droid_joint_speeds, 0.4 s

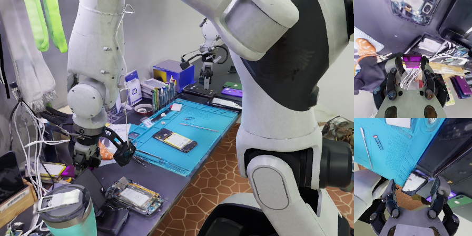R joints -132 46 108 -118 35 7 35, 306 -228 86, -4 22 -97, 47 -85 -21, 96. L joints 136 63 -78 -107 100 -1 0, 370 431 61, 24 9 -97, -36 93 0, 44. Camera -136 791 549, 44 -75 -49, -87 -50 0

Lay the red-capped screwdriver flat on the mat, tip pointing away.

[0.09, -0.14, -0.03, 0.11, -0.50, -0.62, -0.17, 0.20, -0.26, 0.10, -0.01, -0.27, -0.09, -0.10, -0.01, 0.72]
